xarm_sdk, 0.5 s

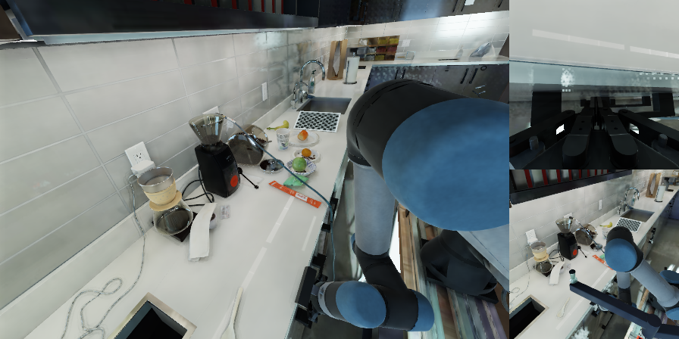R 340 188 -103, 40 -31 -86, 0 -94 34, 1. Camera 288 525 591, 44 -72 -54, -88 -47 -8
arm.set_servo_cartesian([339.6, 187.8, -102.5, 158.4, -21.9, 8.3])
arm.set_gripper_position(10)

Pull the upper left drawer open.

arm.set_servo_cartesian([309.2, 187.8, -105.9, 159.1, -18.2, 6.9])
arm.set_gripper_position(4)
